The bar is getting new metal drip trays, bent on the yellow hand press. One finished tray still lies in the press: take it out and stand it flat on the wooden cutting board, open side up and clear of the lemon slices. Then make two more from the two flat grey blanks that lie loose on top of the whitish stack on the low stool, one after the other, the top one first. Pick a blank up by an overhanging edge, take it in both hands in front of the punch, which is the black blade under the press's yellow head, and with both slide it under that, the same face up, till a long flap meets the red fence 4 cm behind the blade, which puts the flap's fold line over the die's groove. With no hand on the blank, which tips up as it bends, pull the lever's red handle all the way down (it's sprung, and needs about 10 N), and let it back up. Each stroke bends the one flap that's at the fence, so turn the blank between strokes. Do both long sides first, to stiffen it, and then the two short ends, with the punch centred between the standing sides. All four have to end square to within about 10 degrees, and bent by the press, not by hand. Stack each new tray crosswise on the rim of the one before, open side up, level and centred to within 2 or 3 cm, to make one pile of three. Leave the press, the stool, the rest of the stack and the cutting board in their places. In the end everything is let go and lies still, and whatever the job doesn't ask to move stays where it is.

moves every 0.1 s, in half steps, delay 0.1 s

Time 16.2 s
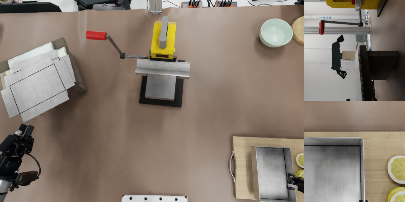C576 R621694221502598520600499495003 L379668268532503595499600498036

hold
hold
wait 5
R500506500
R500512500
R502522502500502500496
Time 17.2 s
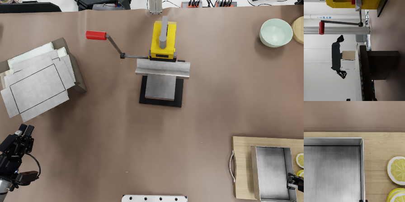C576 R621694221502598521600499495003 L379668268532503595499600498036

R502530504
R502532504
R502532504
R502526502500502500529
R502518502500500500529
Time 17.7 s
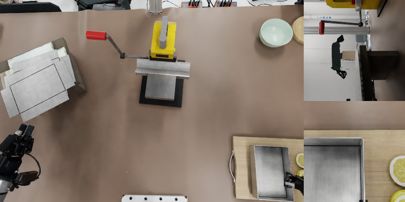C576 R621699221502598521600499494003 L379668268532503595499600498036

R502510502500500500529
R502506500500500500529
R502504500500500500522
R502502500500500500506
hold
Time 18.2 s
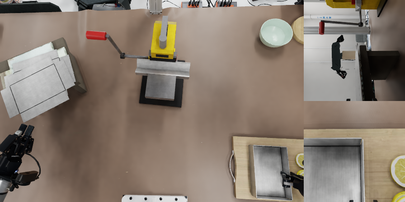C576 R621700222502598521600499494032 L379668268532503595499600498036

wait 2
R500486500 L505500512
R500472500 L507502524
R500450500 L515504545
R502434500 L520506565
R502436500 L522506571
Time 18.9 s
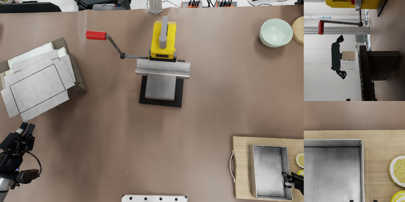C576 R621697222502598521600499494032 L380668271533503594499600498036

R502442500 L522506573
R502460500 L518504557
R502478500 L513502541
R502488500 L507502524502500498464
R502494500 L503500512502500498464
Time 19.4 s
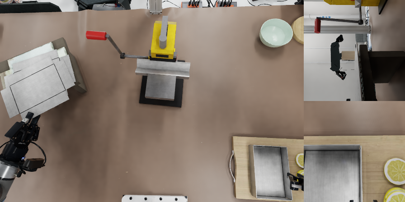C576 R621690221502598521600499494032 L383669280533503594499600498036

L500500506502500498464
hold
L500500502500500500476
L500500500500500500490
hold
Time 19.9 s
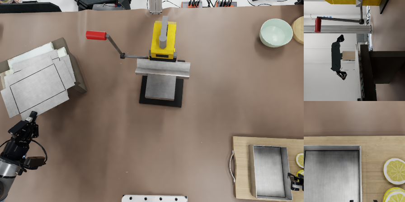C576 R621689221502598521600499494032 L383669281533502594499600498003

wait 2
R496482502492494498500 L500492500502500500496
R492462504482488497500 L500484500506500500496
R479428513464478500500 L525476490510508499496
R463400522450468503500 L549468479512516499496
R440386542439462520500 L596470460510530499496
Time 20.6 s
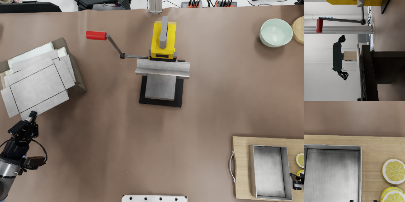C576 R621686222503599514600497499032 L384667281533500594499600500003

R419380557432456534500 L637476444508544500496
R392388577429456556500 L670482437506550500496
R373394592428458575500 L695488438504554498496
R351410611426468595500 L713492451502548498496
R333420626425476609500 L722496466500544498496
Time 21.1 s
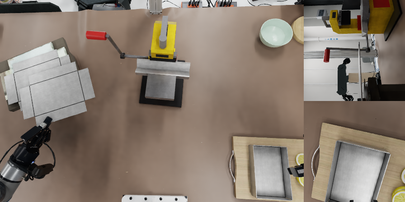C576 R610671229487596476597518518032 L404665273552496585500600504003

R320434637429494621500 L725500482500536500496
R343446622438502604500 L726500496500530500496
R368458604451510589500 L670502500500522500496
R401470582468514568500 L616500503500514500496
R391482589474530574500 L619502505500514500496
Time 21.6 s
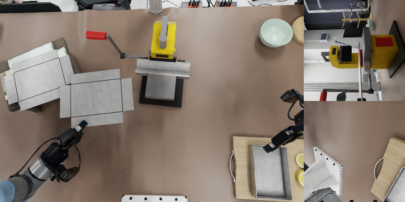C576 R585662247442559444569572506032 L438665270568496573501600504003

R370492602477546584500 L639502506500516500496
R341504622488568593500 L675504505500520500496
R320516637500586598500 L703504506500522500496
R316530641519598587500 L713504507500524500496
R320540639534608572500 L715504507500524500496
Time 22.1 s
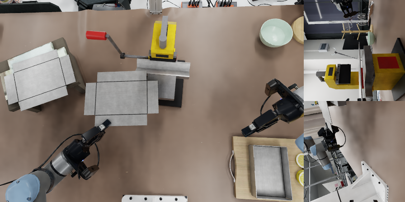C576 R565660260413524457533593485032 L459665271574496568501600504003

R347544618541600550500 L685504507500520500496
R374546596544590531500 L653502507500518500496
R416536563533564514500 L604500504500512500496
R448524537522540507500 L564500504500508500496
R471514518512522501500 L534500502
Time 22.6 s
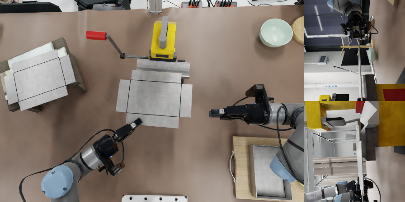C576 R543666277400501505501600496032 L484666272580497560502600504003

R484508507506510502500 L516500501
R490504501 L508500502
R494502498
R496500498
hold
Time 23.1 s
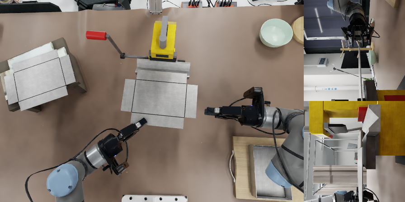C576 R541667278401500512500600500032 L488666272581497559502600504003

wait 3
R488500501
R476500501
R450502505
R428502506
R420502507
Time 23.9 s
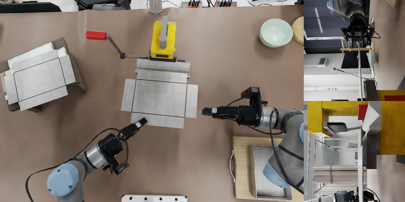C576 R538667278401500512500600500032 L488666272581497559502600504003

R420502507
R440502506
R458502505
R476502503500500498468
R490500503500500498468
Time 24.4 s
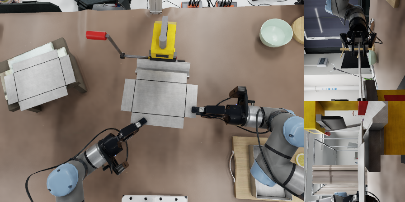C576 R528667279401500512500600500032 L488666272581497559502600504003

R496500502500500498468
hold
R500500500500500500477
R500498500500500500493
hold
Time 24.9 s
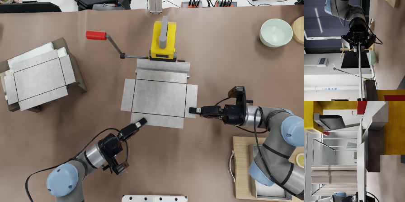C576 R527667279401500512500600499003 L488666272581497559502600504003

hold
R501502510 L501502510
R503504522 L501504520
R504510540 L504510540500500498496
R507514556 L505516556
R508518568 L506518568
R509518574500502498497 L507520574
